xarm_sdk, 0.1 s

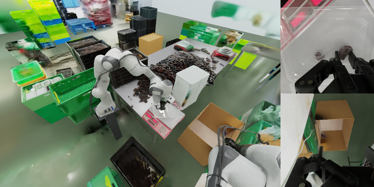R 345 -440 399, 48 2 -88, 0 100 2, 87. L 392 88 126, 0 -1 -100, 58 81 -1, 25. Camera -131 -254 994, 40 54 -74, 80 -60 0
right.set_servo_cartesian([344.8, -439.8, 399.2, 178.4, 28.4, 179.4])
right.set_gripper_position(845)
left.set_servo_cartesian([391.5, 88.1, 125.9, -179.6, 0.2, 144.3])
left.set_gripper_position(246)

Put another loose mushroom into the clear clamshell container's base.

right.set_gripper_position(848)
left.set_servo_cartesian([391.8, 87.6, 129.2, -179.9, 0.3, 144.3])
left.set_gripper_position(248)
